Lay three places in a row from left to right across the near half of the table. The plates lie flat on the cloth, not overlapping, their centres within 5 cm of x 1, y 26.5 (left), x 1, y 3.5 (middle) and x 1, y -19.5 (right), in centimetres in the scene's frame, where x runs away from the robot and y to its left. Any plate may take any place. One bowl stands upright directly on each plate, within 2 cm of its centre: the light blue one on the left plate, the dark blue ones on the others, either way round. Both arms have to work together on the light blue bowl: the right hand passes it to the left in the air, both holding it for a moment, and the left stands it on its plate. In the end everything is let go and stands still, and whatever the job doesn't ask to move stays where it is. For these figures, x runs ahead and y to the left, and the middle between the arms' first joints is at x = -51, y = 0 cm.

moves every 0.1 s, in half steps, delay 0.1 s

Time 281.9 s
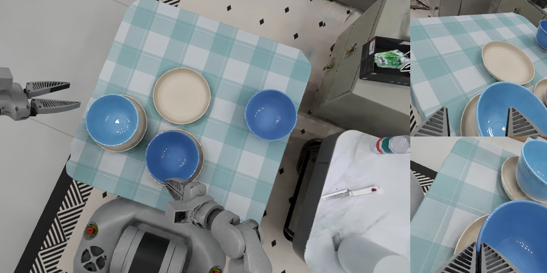C585 R473726236443576531511469594003e556669131 L407704302569568525556470423070e335631200

hold
R500502498500500500536
R500500498500500500536
R509472488500500500524
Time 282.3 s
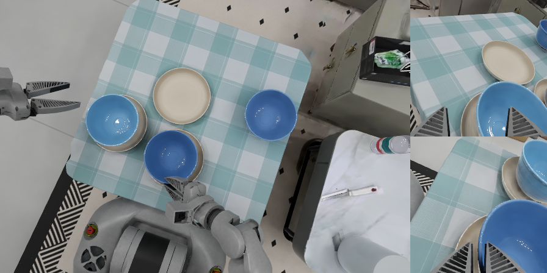C585 R473726236443576531511469594034e557669131 L407704302569568525556470423070e335631200

R519444480
R533432500501498496500
R542432522502496492500
R540438547507492489492
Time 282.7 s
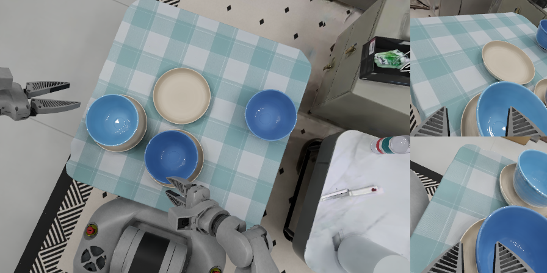C585 R478714235444577531508468594037e559665133 L407704302569568525556470423070e335631200

R533454557509490488492
R523464559511488488500
R522466561511488488500
R522470561512488486500e499468553
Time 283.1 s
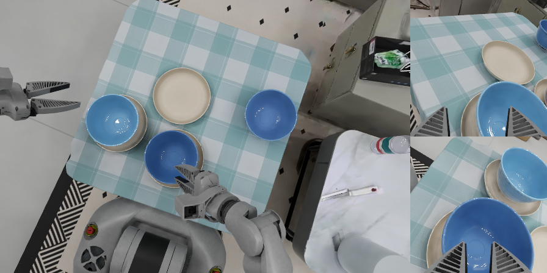C585 R484708247448580532498462592029e559661143 L407704302569568525556470423070e335631200

R522472563512488486500e499464553
R528470573512490486500
R524478570509488488500
R519488564511488488500
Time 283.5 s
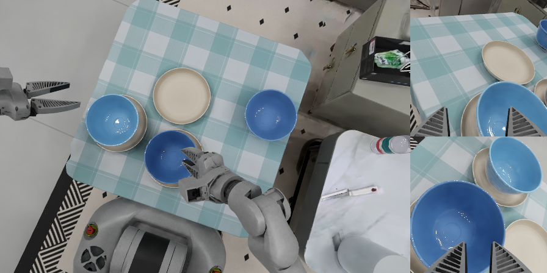C585 R490705259454582533487457589029e557656153 L407704302569568525556470423070e335631200

R519496564511488488500e491468545
R518508560509488488500e489468545
R522498569512488486500
R516516561512488486500
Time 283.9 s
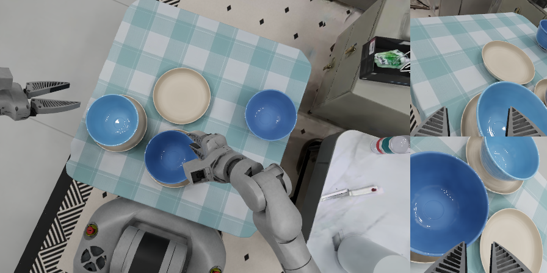C585 R494708270458584534476453585029e554653160 L407704302569568525556470423070e335631200

R512528554511488488500
R509542541509488488500
R506548534509488488500e483496521
R502546525509490490500e488498514
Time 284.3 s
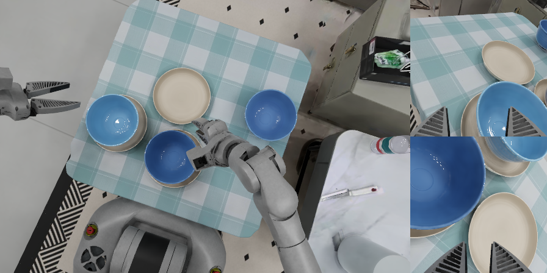C585 R497719280464586537463451579029e549653167 L407704302569568525556470423070e335631200

R505534522508492492500
R503532515506492493500
R498518508503496497500
R497514503
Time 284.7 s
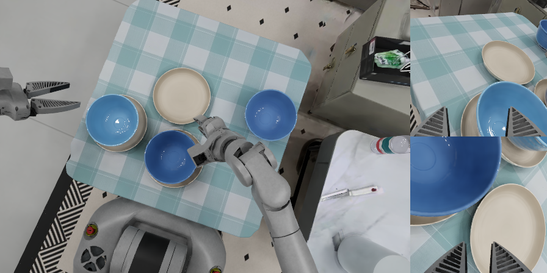C585 R498724283467586539457449575029e547653168 L407704302569568525556470423070e335631200

R500520502502498499500
R500522502
R498516501
R498512501
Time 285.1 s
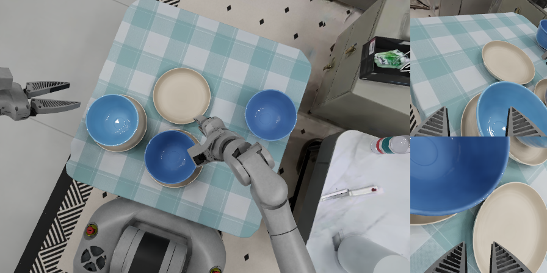C585 R499728284467586540456449574029e546654168 L407704302569568525556470423070e335631200

R498512500
R500512500
R500512502500498498500
R498510501
